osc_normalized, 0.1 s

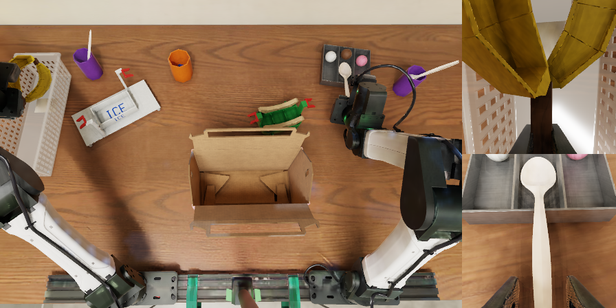R 475 -296 34, 74 -13 -65, -17 -99 0, 33. L 416 561 102, 27 10 -96, -2 -99 -11, 12. Camera 61 33 788, 33 -1 -94, 0 -100 1

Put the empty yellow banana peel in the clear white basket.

[0.003, 0.000, 0.002, 0.000, 0.000, 0.000, 0.26, 0.000, 0.000, -0.020, -0.004, -0.002, 0.000, 1.00]
